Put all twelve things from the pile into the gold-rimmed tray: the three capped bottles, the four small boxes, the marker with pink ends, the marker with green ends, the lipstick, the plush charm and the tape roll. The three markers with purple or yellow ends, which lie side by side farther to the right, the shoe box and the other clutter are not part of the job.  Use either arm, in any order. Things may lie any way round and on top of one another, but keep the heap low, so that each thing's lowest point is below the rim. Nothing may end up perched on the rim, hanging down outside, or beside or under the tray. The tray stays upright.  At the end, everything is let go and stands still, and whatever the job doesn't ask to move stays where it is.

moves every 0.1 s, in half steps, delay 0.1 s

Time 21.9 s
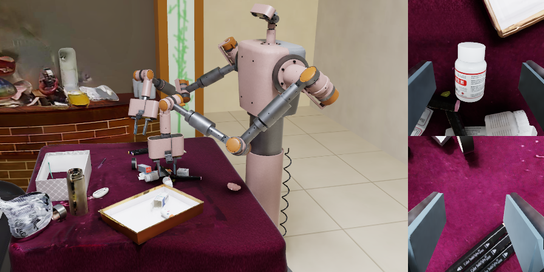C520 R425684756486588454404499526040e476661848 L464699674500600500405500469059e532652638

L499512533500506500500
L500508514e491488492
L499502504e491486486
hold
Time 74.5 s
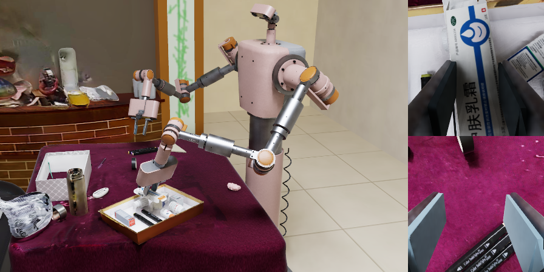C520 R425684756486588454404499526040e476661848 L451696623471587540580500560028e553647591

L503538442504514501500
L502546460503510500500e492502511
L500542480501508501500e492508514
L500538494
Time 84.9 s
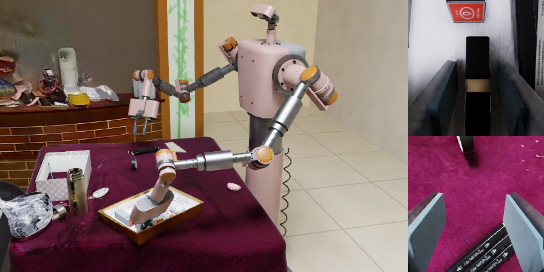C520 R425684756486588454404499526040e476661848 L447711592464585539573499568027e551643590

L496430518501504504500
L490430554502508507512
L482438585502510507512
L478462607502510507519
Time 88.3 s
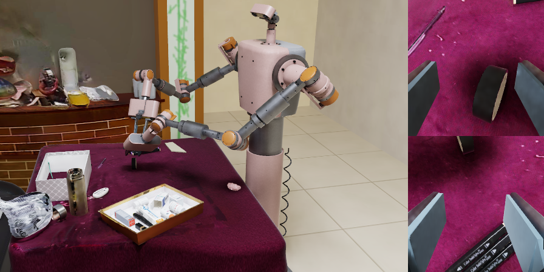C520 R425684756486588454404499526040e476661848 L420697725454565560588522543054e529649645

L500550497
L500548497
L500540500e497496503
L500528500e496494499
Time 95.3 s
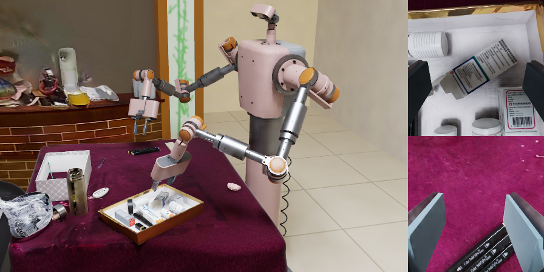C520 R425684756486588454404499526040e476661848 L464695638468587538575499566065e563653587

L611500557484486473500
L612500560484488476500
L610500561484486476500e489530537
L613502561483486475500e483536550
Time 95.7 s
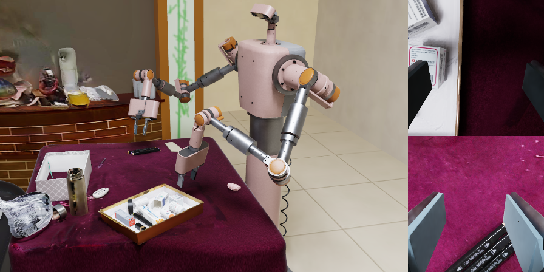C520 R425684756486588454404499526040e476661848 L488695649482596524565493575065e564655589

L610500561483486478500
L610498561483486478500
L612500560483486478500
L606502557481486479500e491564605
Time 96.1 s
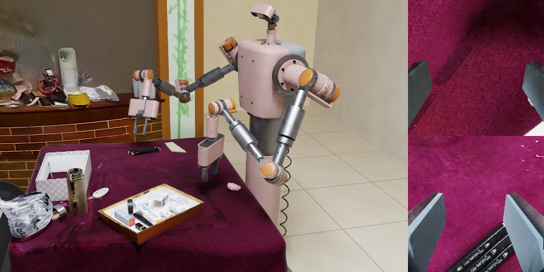C520 R425684756486588454404499526040e476661848 L511696661498600509553493585065e560662601

L603506557481488482500e502574624
L585512553487488485500
L567516543490492487500
L541520523491496492500e525536560
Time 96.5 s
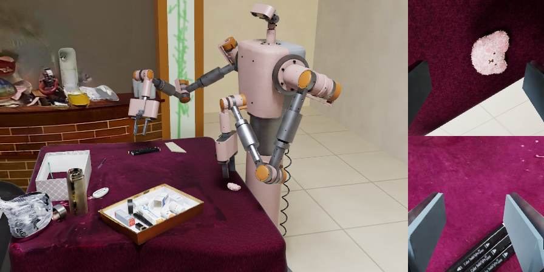C520 R425684756486588454404499526040e476661848 L531697671510599497543498590065e560673620

L523522514496498496500e529534548
L510512507
L503504503
hold
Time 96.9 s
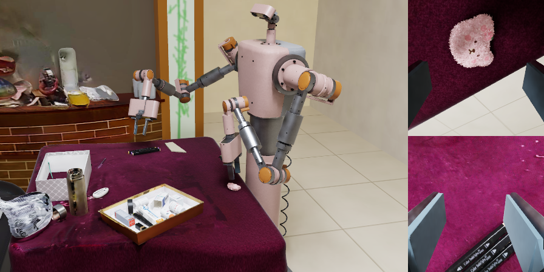C520 R425684756486588454404499526040e476661848 L535700674513599495541500591065e563678627

hold
L500512497
L498522493
L498538490500496500500
L500550494500494500500e547526512
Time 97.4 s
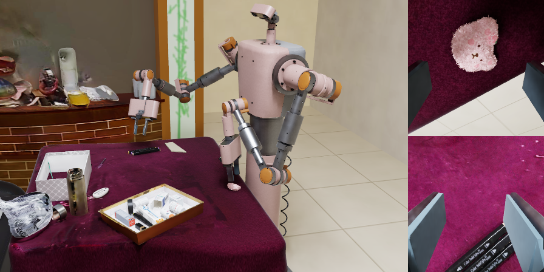C520 R425684756486588454404499526040e476661848 L534703673513599495541500591065e565679626

L501548496e550530526
L504540501
L503528500
L501518499e522514521
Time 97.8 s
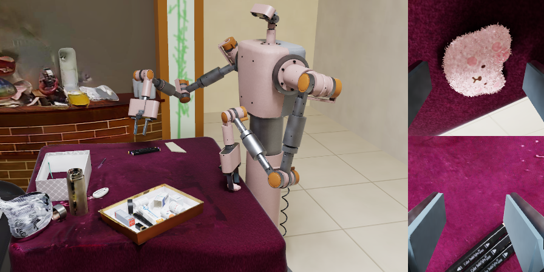C520 R425684756486588454404499526040e476661848 L535712673513599495539500592065e573683628

L501510499e517512522
L503504503
hold
hold
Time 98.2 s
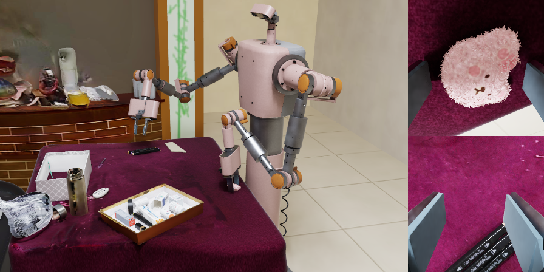C520 R425684756486588454404499526040e476661848 L535714672513599495539500592065e576684629

L500500500500498500495
L500500500499498499495
L500500500500500500492
L500500500500500500492e507506513
L500500500500500500492e506506514
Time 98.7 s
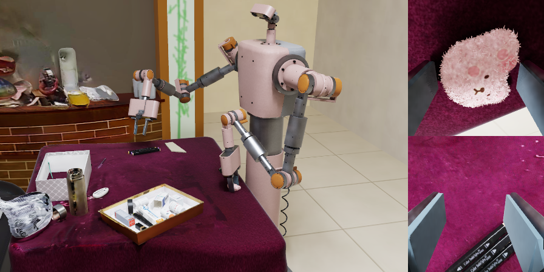C520 R425684756486588454404499526040e476661848 L535714672513599495538500592055e576684630

L500500503500500500492
L500500500500500500492
L500500500500500500492
L500500500500500500492
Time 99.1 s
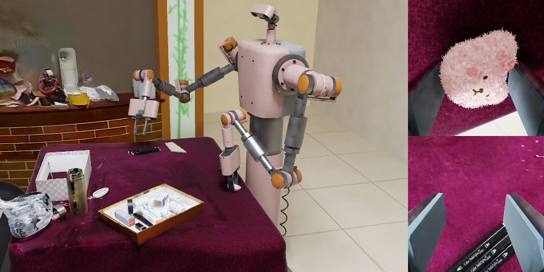C520 R425684756486588454404499526040e476661848 L534714672513599495538500592042e576685631

L500500500500500500492
L500500500500500500492
L500500500500500500492
L500500500500500500495
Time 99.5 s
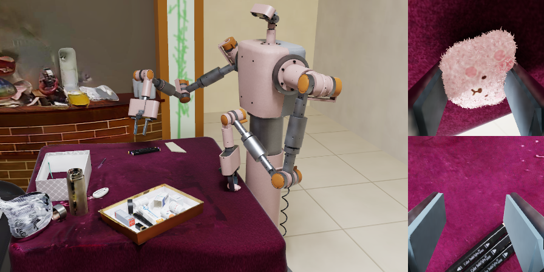C520 R425684756486588454404499526040e476661848 L534714672513599495538500592037e576685631

L500486500500500500495
L500472500500500500506
L493448493
L483424486501502501500e458488529
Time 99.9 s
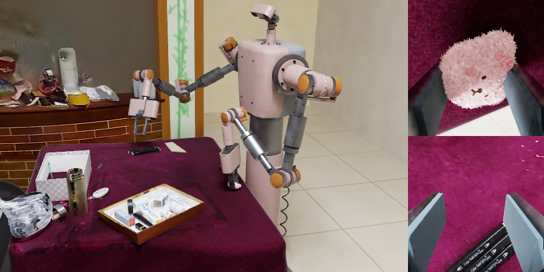C520 R425684756486588454404499526040e476661848 L535710672513599494538500593037e574684632

L451428459500502503500e443474501
L427440435500502503500
L413464417499502504500
L408484411
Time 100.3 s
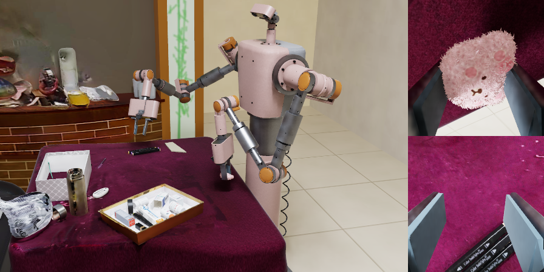C520 R425684756486588454404499526040e476661848 L524697662512599494541500591037e563679631

L408496408497500503500
L406498407e467446421
L408498406497498503500e469444428
L406496404499500504500
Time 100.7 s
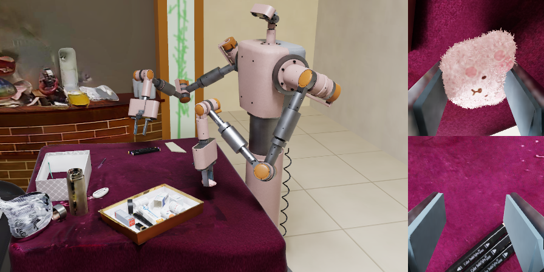C520 R425684756486588454404499526040e476661848 L505696644510599493542502591037e556669617

L408498408
L406498407497498503500
L409498407497500503500
L408498406
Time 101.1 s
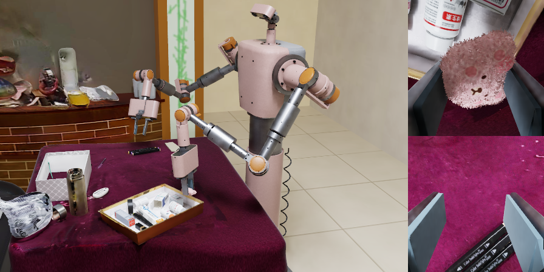C520 R425684756486588454404499526040e476661848 L485696625508599492544504590037e549657607

L408498408497500503500
L409496410
L413498414500500503500
L418500418
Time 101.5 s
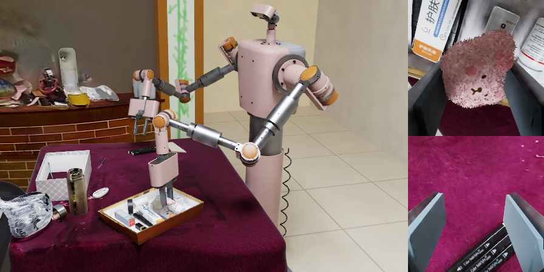C520 R425684756486588454404499526040e476661848 L467697606506599491545505589037e540644603

L431508431497498503500
L439514439
L451524453499500501500
L463534464
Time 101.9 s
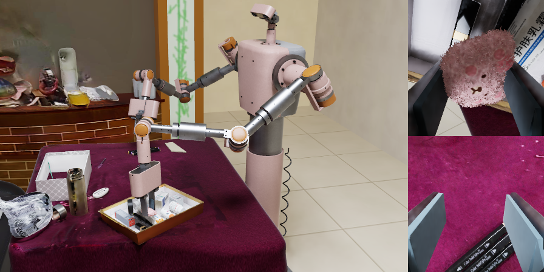C520 R425684756486588454404499526040e476661848 L452699592504599490545507589037e531631606

L478538479
L491538492
L499528499
L500518500e500510506
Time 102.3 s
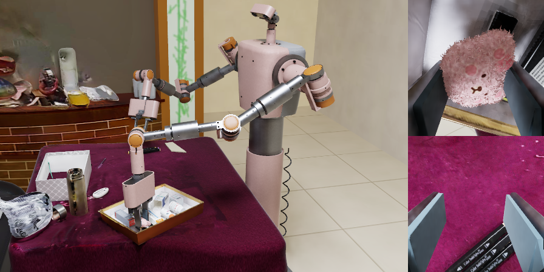C520 R425684756486588454404499526040e476661848 L448707589504599491545507589037e525624612

L500510500500502500514e503510503
L500504503501500501513e506510497
hold
hold
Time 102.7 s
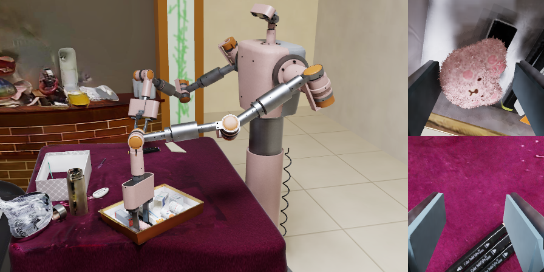C520 R425684756486588454404499526040e476661848 L447708590502600491546507589051e525624614

hold
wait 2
L500488500
L500478500
L499454499
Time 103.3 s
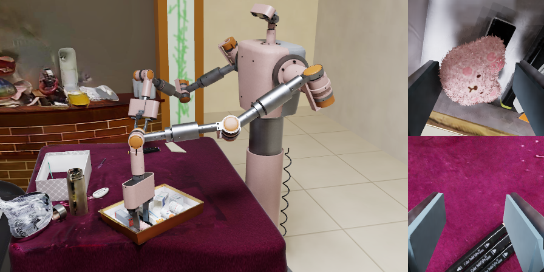C520 R425684756486588454404499526040e476661848 L448707589503600491545507589051e526625613

L501434499
L510412496
L522400491
L551424482
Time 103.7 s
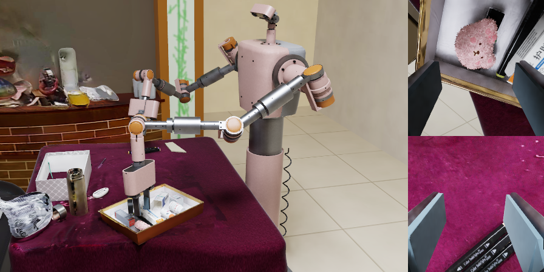C520 R425684756486588454404499526040e476661848 L449692589503599490545507589051e529625607

L575456477
L575484477e559562456
L563498480e549552469
L546502486
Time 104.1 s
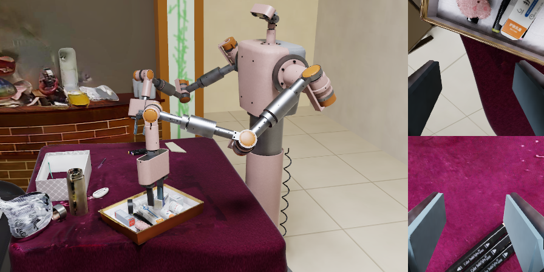C520 R425684756486588454404499526040e476661848 L463683585503600490545507589051e538633597

L530502492
L513502496
L503500500
hold
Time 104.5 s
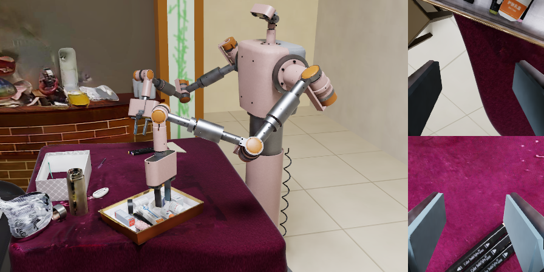C520 R425684756486588454404499526040e476661848 L468684583503600490545507589051e543637594

hold
hold
hold
hold
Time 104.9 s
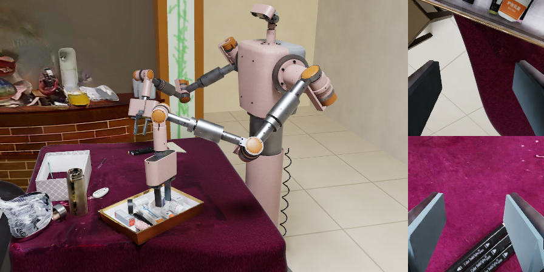C520 R425684756486588454404499526040e476661848 L468684583503600490545507589051e543637594

hold
hold
hold
hold
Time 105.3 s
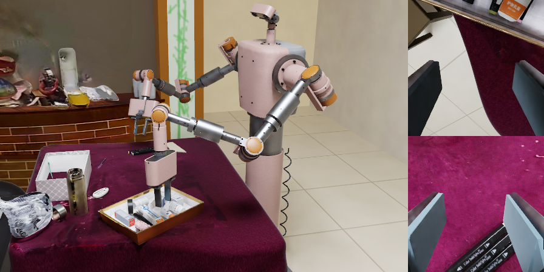C520 R425684756486588454404499526040e476661848 L468684583503600490545507589051e543637594

hold
hold
hold
hold
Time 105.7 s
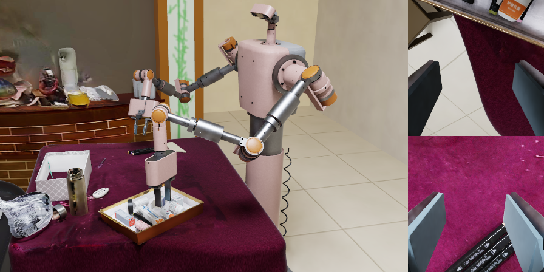C520 R425684756486588454404499526040e476661848 L468684583503600490545507589051e543637594

done
